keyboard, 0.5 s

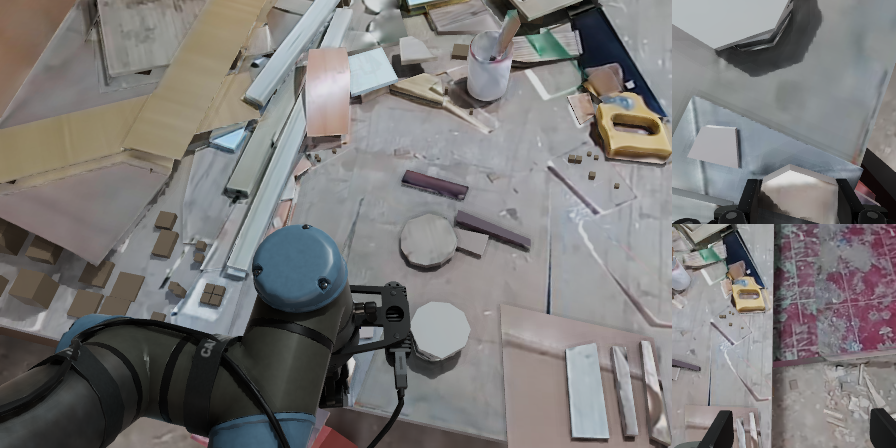R 383 337 205, 10 88 46, 97 2 -24, 88. L -93 746 215, 0 100 0, 3 0 -100, 53. Camera 767, -11 86 49, 99 13 0

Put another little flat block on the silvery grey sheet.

L> f3 z15
